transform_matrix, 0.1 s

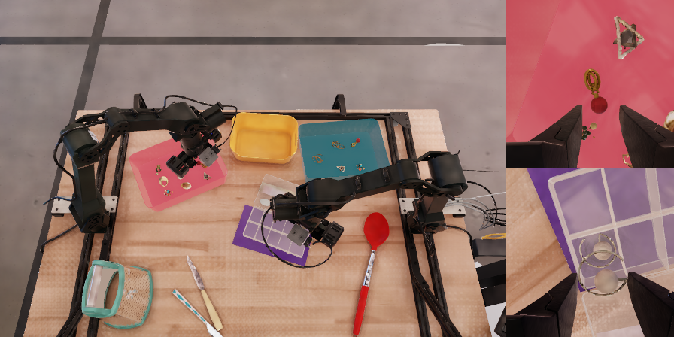R -16 -131 54, 0 1 -100, 58 82 1, 33. L 201 186 31, 1 0 -100, -77 64 -1, 25. Camera -294 14 1052, 41 0 -91, 0 -100 0
right matrix: -0.818 0.576 -0.003 -0.016 0.576 0.818 0.009 -0.131 0.007 0.006 -1.000 0.054; gripper: 0.033
left matrix: -0.637 -0.771 0.014 0.201 -0.771 0.637 -0.002 0.186 -0.007 -0.012 -1.000 0.031; gripper: 0.025

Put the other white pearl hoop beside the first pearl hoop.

right matrix: -0.818 0.575 -0.001 -0.015 0.575 0.818 0.007 -0.132 0.005 0.005 -1.000 0.043; gripper: 0.026
left matrix: -0.644 -0.765 0.014 0.202 -0.765 0.644 -0.002 0.186 -0.008 -0.012 -1.000 0.017
